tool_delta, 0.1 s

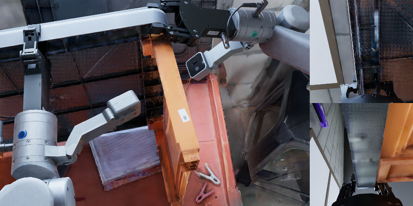R 5 474 392, -93 -33 -18, 19 -1 -98, 34. L -183 480 351, -13 3 99, 1 100 -2, 34. Camera 914, 0 89 45, 100 0 0

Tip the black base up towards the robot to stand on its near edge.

R509499498501500502466 L498502503501500500466
